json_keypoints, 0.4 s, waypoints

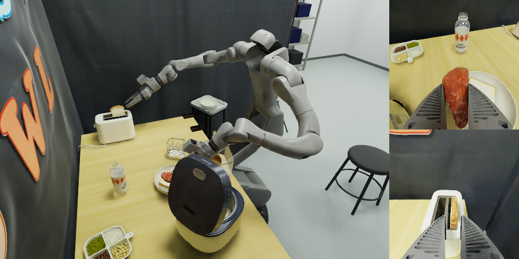R 661 -408 218, 85 -1 -53, -1 -100 0, 34. L 530 222 132, 68 -20 -71, -28 -96 0, 53. Camera 722 1017 953, -28 -78 -56, -94 34 0
{"right": {"points": [559.3, -407.1, 280.6, 661.6, -380.9, 217.5, 661.2, -435.1, 217.7]}, "left": {"points": [448.9, 245.5, 216.8, 519.8, 186.6, 131.7, 540.4, 256.4, 131.7]}}

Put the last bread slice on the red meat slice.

{"right": {"points": [561.2, -407.2, 282.0, 663.6, -381.2, 219.0, 663.3, -435.0, 219.2]}, "left": {"points": [447.1, 195.2, 195.7, 524.8, 160.2, 109.6, 532.1, 192.3, 109.4]}}
